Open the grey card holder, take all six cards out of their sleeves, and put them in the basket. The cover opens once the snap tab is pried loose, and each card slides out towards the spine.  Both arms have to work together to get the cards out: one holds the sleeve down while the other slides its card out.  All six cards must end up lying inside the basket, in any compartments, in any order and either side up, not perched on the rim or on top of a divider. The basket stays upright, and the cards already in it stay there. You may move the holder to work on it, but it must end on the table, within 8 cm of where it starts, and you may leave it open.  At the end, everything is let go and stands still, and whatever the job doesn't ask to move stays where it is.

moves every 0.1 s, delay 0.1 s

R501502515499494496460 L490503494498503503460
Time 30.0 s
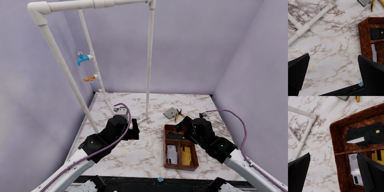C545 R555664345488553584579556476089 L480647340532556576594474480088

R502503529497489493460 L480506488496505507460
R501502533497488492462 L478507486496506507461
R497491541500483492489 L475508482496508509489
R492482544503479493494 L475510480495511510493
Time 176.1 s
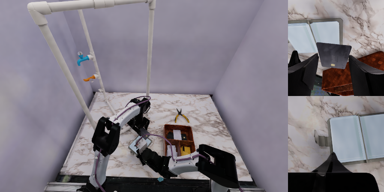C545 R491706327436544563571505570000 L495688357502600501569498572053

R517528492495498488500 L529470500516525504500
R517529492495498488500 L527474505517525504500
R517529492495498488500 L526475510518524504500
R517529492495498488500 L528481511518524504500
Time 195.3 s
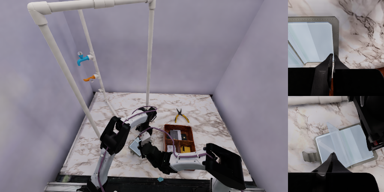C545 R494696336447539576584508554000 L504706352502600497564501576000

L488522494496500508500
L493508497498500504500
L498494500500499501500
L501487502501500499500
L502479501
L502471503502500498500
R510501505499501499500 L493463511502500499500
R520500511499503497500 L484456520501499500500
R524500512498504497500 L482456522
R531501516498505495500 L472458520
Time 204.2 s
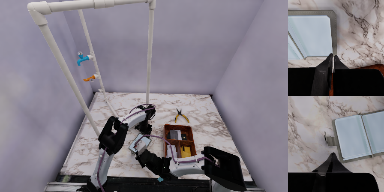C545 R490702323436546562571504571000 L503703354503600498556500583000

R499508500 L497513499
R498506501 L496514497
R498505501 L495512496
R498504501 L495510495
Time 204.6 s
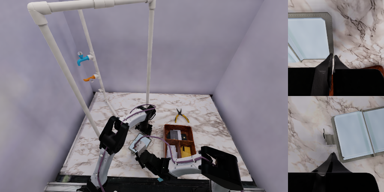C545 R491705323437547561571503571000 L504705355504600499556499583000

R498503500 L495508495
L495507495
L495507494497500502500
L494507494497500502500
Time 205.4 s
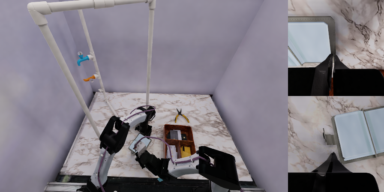C545 R490706323436546562571504571000 L504707354503600498556500583000

hold
hold
hold
hold
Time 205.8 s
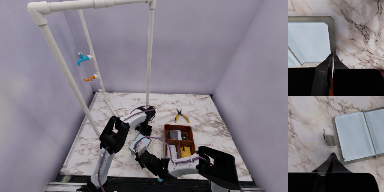C545 R490706323436545562571504571000 L504707354503600498556500583000

hold
R503500505500501500500 L492513495498500505500
R505500509500503500500 L485526490495500509500
R506500510 L483528489495500510500
R506499514500504500500 L483527489495500510500
R508499517500505500500 L483527489495500510500
R508499518500505500500 L483526490495500510500
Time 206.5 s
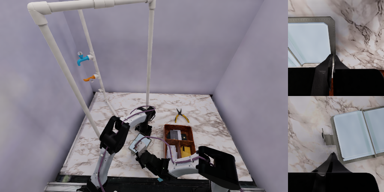C545 R491706324436546562571504570000 L504707354503600498556500583000

R507499516500504500500 L483527489495501510500
R505499511 L483527489495501510500
R504498509 L483527489495500510500
R503492510501503502500 L483527490495500510500
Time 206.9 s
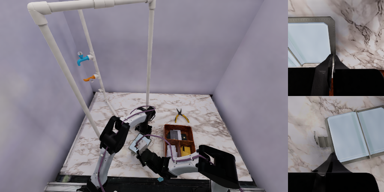C545 R492706326438546563573504569000 L504707354503600498556500583000

R503486512502503503500 L483527490495500510500
R503480513502503505500 L483527490495500510500
R503475514503504506500 L483527489495500510500
R503470516503504507500 L483527489495501510500
R503465518504505508500 L483527489495501510500
R504465519504505508500 L483527489495501510500
R505468519504505508500 L483526490495500510500
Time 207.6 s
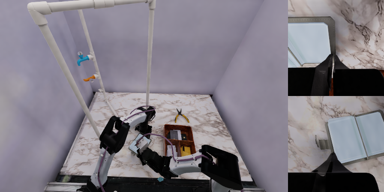C545 R491703327436543564573506568000 L504707354503600498556500583000

R505475517503505506500 L483527490495500510500
R506479516503505505500 L483527490495500510500
R507481515502504504500 L483526490495500510500
R505482512502504504500 L483527489495500510500
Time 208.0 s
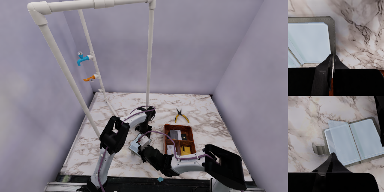C545 R492699330437540567575507566000 L504707354503600498556500583000

R505483512502504503500 L483527489495500510500
R505485511502503503500 L483527489495500510500
R505488511501503502500 L483527489495501510500
R506491512501503502500 L483527489495501510500
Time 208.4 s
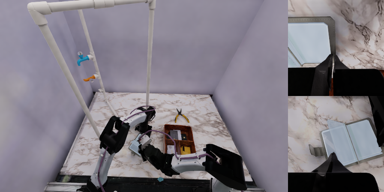C545 R493698331438539568576507565000 L504707354503600498556500583000

R505491510501503502500 L483527490495500510500
R504491508 L483527490495500510500
R503491507 L483527490495500510500
R503491507 L483527489495500510500
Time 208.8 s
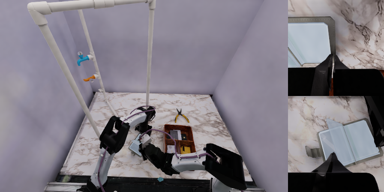C545 R494699332439539569576507564000 L504707354503600498556500583000

R503490507 L483527490495500510500
R503491507 L483527489495500510500
R502491506 L483527489495501510500
R501491503 L483527489495501510500
R499492501 L483527490495500510500
R499494500 L483527490495500510500
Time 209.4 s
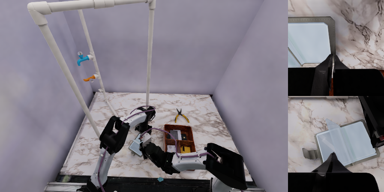C545 R494697334439538570577508563000 L504707354503600498556500583000

L483526490495500510500
L483527489495500510500
L483527489495500510500
L489513493497500506500
L495500497499500503500
L500487500501500499500
L501487500
L501478501
L501470501502500499500
L492462510501500499500
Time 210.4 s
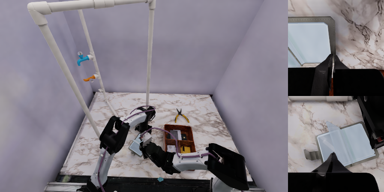C545 R494696334439537570577508563000 L503707354503600498556500583000

L484457521501500500500
L481455529
R507500510499502498500 L472460529
R514500519498503496500 L465471521
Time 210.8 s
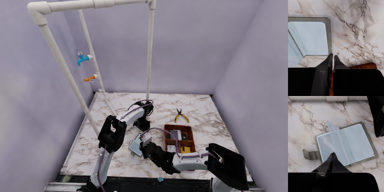C545 R494696334439537570577508563000 L500698359503600498555500584000

R516499522498504495500 L467479512498503501500
R519499525497504494500 L465477509
R518497525497503495500 L464475506502503499500
R514495521498501496500 L468478494502503499500
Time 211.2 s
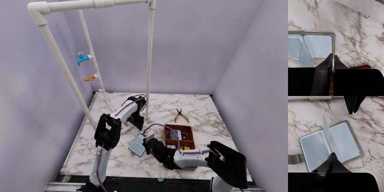C545 R501698341446542573582506557000 L489694364502600495554503584000

R512495518498500496500 L473479484503503498500
R502492502499495497500 L479477475504503498500
R492488488499491498500 L485477476507503497500
R482487473499486500500 L491481477508502497500
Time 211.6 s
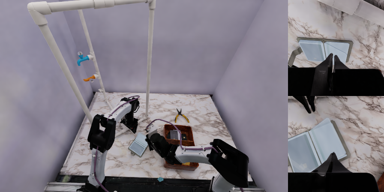C545 R507698346450545574584504554000 L479693357500600490555508583000

R476488462500482500500 L494486477508501497500
R473493457500481500500 L498489479508501497500
R472503455499480499500 L504493480508501497500
R473512457499480498500 L509495481508500497500
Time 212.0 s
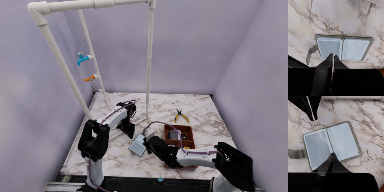C545 R500694338441543568577505564000 L475692346500600490556508583000

R474517460499481498500 L513497482508500497500
R481522470499485498500 L515500484508499497500
R488527480499489498500 L515501489508498497500
R494527488499493497500 L515501493508498496500
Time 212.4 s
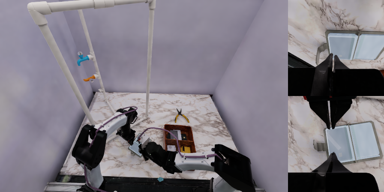C545 R493696329432543559567505574000 L476695337500600491557508581000

R496523491499495498500 L515500497508498496500
R495515492499495499500 L513500502508498496500
R495511492500495500500 L512499505507498496500
R496509492499496499500 L511499507507498497500
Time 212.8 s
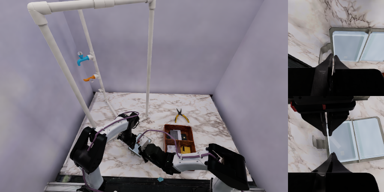C545 R493700328431545557566504575000 L478699332500600492557507582000

R497510492499496499500 L510499507507498497500
R498511492499496498500 L509500506506498497500
R498511492499496498500 L508501506506498497500
R498510493499496498500 L508499506506498497500
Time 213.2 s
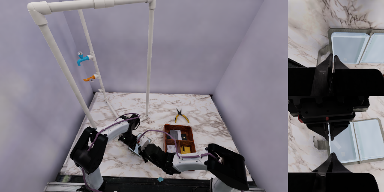C545 R493700328431544557565505576000 L479701332500600493557506582000

R499507494499497499500 L508497507505499497500
R499503497 L508494508505499497500
L507493508505499497500
L507493508505499498500
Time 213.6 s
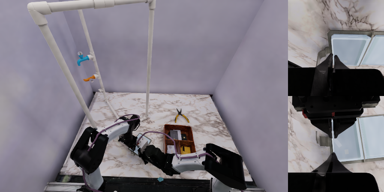C545 R492703326430546554563505578000 L479702332501600494557505582000

L507493507505499498500
L506493506504499498500
L504493506504499498500
L503493505503499498500
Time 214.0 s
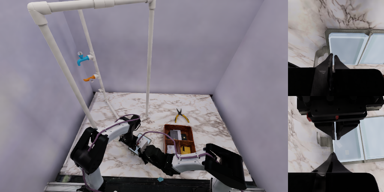C545 R492703326429545554563505578000 L480702332502600495556503583000

L502495504
L501497503
L501499502
L500499502
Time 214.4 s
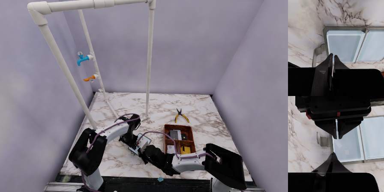C545 R492703326429545554563505578000 L480701333503600497556501583000

L501499502
L501499502
L501499502
L501499502
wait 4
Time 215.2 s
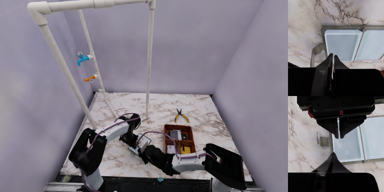C545 R492703326429545554563505578000 L481700333503600498556500583000

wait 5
R500502500 L499504499
R501505500 L499507498
R500508499 L499509498
R500508499 L499512497
R500508499 L498514495
R499506500 L497517493
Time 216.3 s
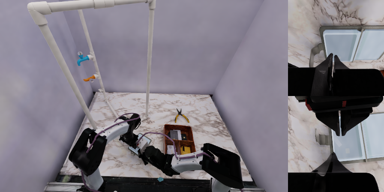C545 R493706325430547554563504578000 L481700334504600499556499583000

R498502500 L496516492498501502500
R499502500 L495515491497501502500
R501502499 L496512491497501502500
R502502499 L496511491497501502500
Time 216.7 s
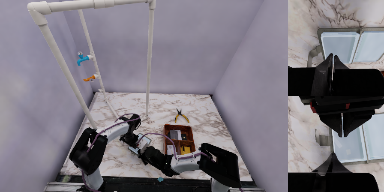C545 R492706326429545554563505578000 L482702335504600500556498583000

R502502499 L495511490497501502500
R502503499 L495511490497501502500
R501503499 L496510491497501502500
R501503499 L498506495
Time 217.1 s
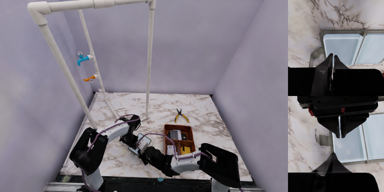C545 R492706326429545554563505578000 L481703333503600498556500583000

R501502500 L500502498
R501502500
R501502499
R501502499
R501502500
R501502500
R501502500
R501502499
R501502500
R501502499
R501502500
R501502500
R501502499
R501502500
R501502500
R501502499
hold
R509515496498500494500 L498501499
R516526493496500490500 L498502499
R517529492495500489500 L498502499
R517528492495500489500 L497502499
R517528492495500489500 L497503499499499501500
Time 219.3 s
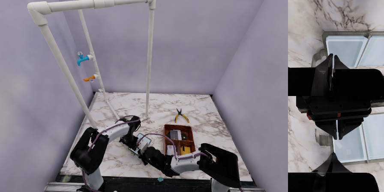C545 R492706326429545555563505578000 L481704332503600497556500583000

R517528492495500489500 L502502507501499500500
R517528492495500489500 L506501514503499499500
R517528492495500489500 L508500516504499499500
R517528492496500489500 L510500520504499499500
R517527492495500489500 L512500524504499498500
R517527492495500489500 L511500523504499498500
R517527492495500489500 L511500523504499498500
R517527492495500489500 L510500521504499499500
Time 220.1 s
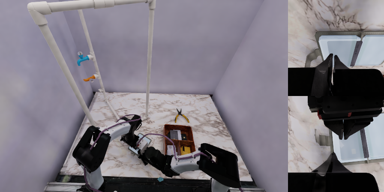C545 R492706326429544555563505578000 L482704335503600498557500582000

R517527492495500489500 L511500523504499499500
R517527492495500489500 L510500523504498499500
R517527492495500489500 L509500522504498499500
R517527492495500489500 L509500521504498499500
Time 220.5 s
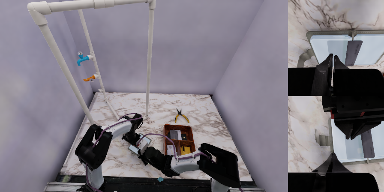C545 R492706326429544555563505578000 L484704337504600499558499582000

R517527492495500489500 L507500519504498499500
R517527492495500489500 L506500517504498499500
R517527492495500489500 L504500515503498500500
R517527492495500489500 L504500515504498500500
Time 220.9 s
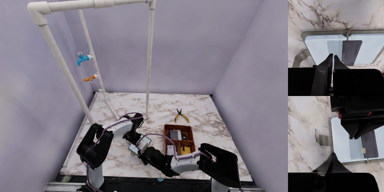C545 R492706326429544555563505578000 L485705339505600499558498582000

R517527492495500489500 L504500515504498500500
R517527492495500489500 L504500514503498500500
R517527492495500489500 L504500514503498500500
R517527492495500489500 L504500514503498500500
R517527492495500489500 L504500514503498500500
R517527492495500489500 L504500515504498500500
R517527492495500489500 L505500517504498499500
R517527492495500489500 L506500518504498499500
R517527492495500489500 L507500519504498499500
R517527492495500489500 L506500518504498499500
R517527492495500489500 L505500516504498500500
R517527492495500489500 L502495511501498501500
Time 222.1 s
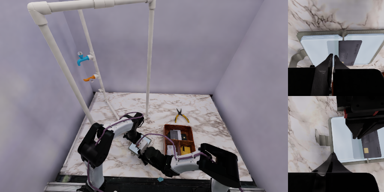C545 R492706326429544555563505578000 L486705340505600500558497582000

R517527492495500489500 L501490506498498502500
R517527492495500489500 L501482507
R517527492495500489500 L501475507500498501500
R517527492495500489500 L502479509500498501540
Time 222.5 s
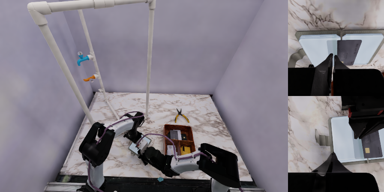C545 R492706326429544555563505578000 L487704340504600498558499582000

R517527492495500489500 L503485510500498501540
R517527492495500489500 L504489511500498501540
R517527492495500489500 L504494511498498502531
R517527492495500489500 L503497510497498503527
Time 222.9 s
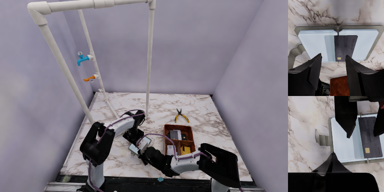C545 R492706326429544555563505578000 L487702341503600497558500581046

R517527492495500489500 L504497511496497503516
R517527492495500489500 L503497510497497503500
R517527492495500489500 L502494509498497503500
R517527492495500489500 L501492507499497502500
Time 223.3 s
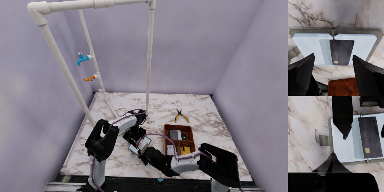C545 R492706326429544555563505578000 L488704343501600493558505581068

R517527492495500489500 L501490506500497501500
R517527492495500489500 L501489507501497501500
R517527492495500489500 L501490507501497501500
R517527492495500489500 L501490508501497500500
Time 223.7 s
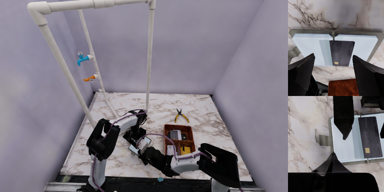C545 R492706326429544555563505578000 L488704343500600492558507581068

R517527492495500489500 L501491507
R517527492495500489500 L499495504
R517527492495500489500 L498499500
R517527492495500489500 L498500500
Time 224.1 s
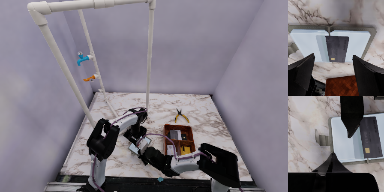C545 R492706326429544555563505578000 L489702344500600493557506582068

R517527492495500489500
R517527492495500489500
R517527492495500489500
R517527492495500489500 L500502501
R517527492495500489500 L500505501
R517527492495500489500 L500507501
R517527492495500489500 L500509501
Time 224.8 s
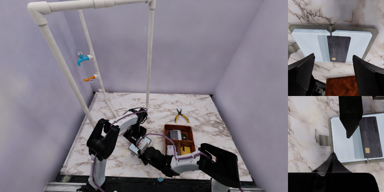C545 R492706326429544555563505578000 L489702344500600492557507582068

R517527492495500489500 L500510501
R517527492495500489500 L500511501500500500500
R517527492495500489500 L500510500
R517527492495500489500 L499509499
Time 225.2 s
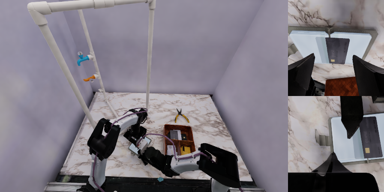C545 R492706326429544555563505578000 L489703344499600492557507582068

R517527492495500489500 L499506499
R517527492495500489500 L499505500
R517527492495500489500 L499505500
R517527492495500489500 L499505500
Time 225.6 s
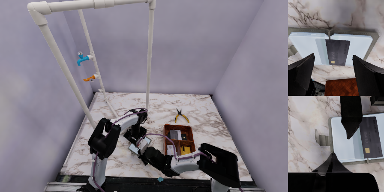C545 R492706326429544555563505578000 L489704344499600491557508582068

R517527492495500489500 L499505499
R517527492495500489500 L498504498
R517527492495500489500 L498503497
R517527492495500489500 L499501498
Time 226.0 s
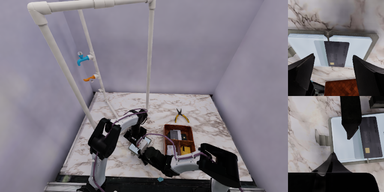C545 R492706326429544555563505578000 L489705344499600492557507582068

R517527492495500489500
R517527492495500489500
R517527492495500489500
R517527492495500489500
R517527492495500489500 L500498500
R517527492495500489500
R517527492495500489500
R517527492495500489500
R517527492495500489500
R517527492495500489500
R517527492495500489500
R517527492495500489500
R517527492495500489500
R517527492495500489500
R517527492495500489500
R517527492495500489500 L500499500500500500480
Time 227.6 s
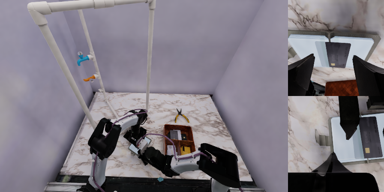C545 R492706326429544555563505578000 L489705344499600492557507582068

R517527492495500489500 L500499501501500500480
R517527492495500489500 L500499501501500500485
R517527492495500489500 L500499501501500500495
R517527492495500489500 L501499501501500500495
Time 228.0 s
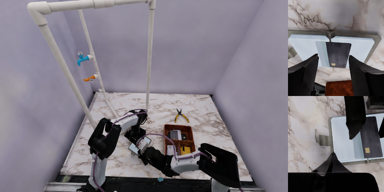C545 R492706326429544555563505578000 L489705344499600492556508582053

R517527492495500489500 L500499501501500500495
R517527492495500489500 L503497505502500499505
R517527492495500489500 L505496508503500499500
R517527492495500489500 L506495510504500498500
R517527492495500489500 L506495510504500498500
R517527492495500489500 L508495512504500498500
R517527492495500489500 L509494514504500498500
R517527492495500489500 L511495517505500497500
R517527492495500489500 L511496517504500497500
R517527492495499489500 L510499512502500498500
R517527492495499489500 L507502508
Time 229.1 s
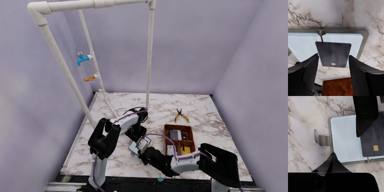C545 R492706326429544555563505578000 L491703347500600496556503583053

R517527492495499489500 L506504505
R517527492495499489500 L504505503
R517527492495500489500 L504505503
R517527492495499489500 L504504503
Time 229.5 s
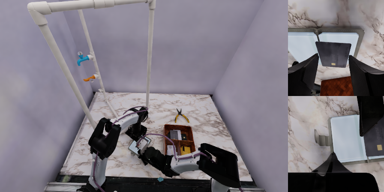C545 R492706326429544555563505578000 L491703348501600496556502583053

R517527492495500489500 L504504502
R517527492495500489500 L504502502
R517527492495500489500 L503500501
R517527492495499489500 L502499501
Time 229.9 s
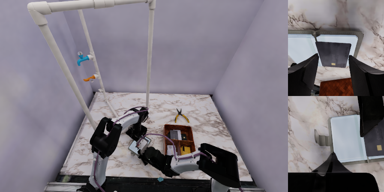C545 R492706326429544555563505578000 L492704349500600496556503583053

R517527492495499489500
R517527492495499489500
R517527492495500489500
R517527492495500489500 L501492500
R517527492495499489500 L500485501501500498500
R517527492495499489500 L492467505
R517527492495500489500 L484451507
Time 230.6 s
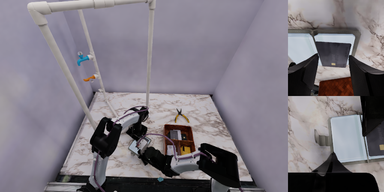C545 R492706326429544555563505578000 L492703350501600496556502583053

R517527492495499489500 L487444507503505500500
R517527492495499489500 L493444505505510501500
R517527492495499489500 L507455498508517502500
R517527492495499489500 L518466496509522503500
